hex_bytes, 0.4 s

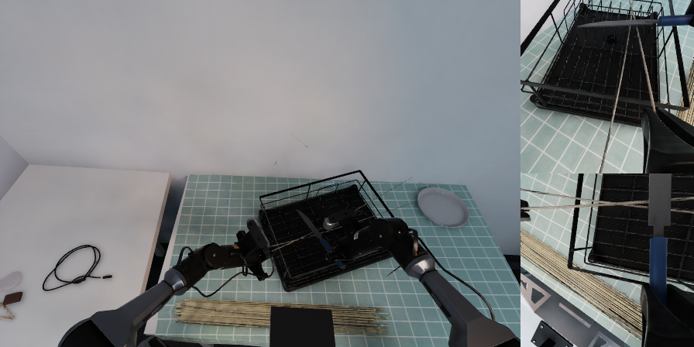R 210 733 306, -32 94 14, 87 23 44, 15. L 26 740 314, 68 64 34, 46 -1 -89, 3. Camera 925, 0 77 63, 100 0 0

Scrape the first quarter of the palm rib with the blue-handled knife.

8B877A6E07D4852899FFF7825EE77971B8748D0FFF
